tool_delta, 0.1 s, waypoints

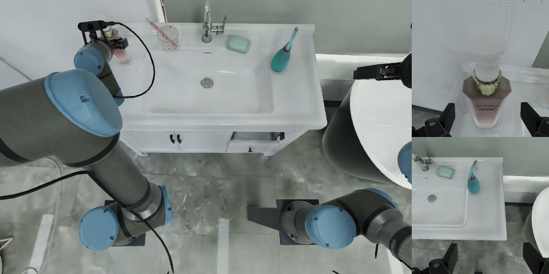R 420 474 309, -1 88 47, 100 -1 3, 88. L -370 734 622, -14 61 78, 99 0 17, 88. Camera 884, 1 96 29, 100 -1 0

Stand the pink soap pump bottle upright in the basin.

L500500516502500499500
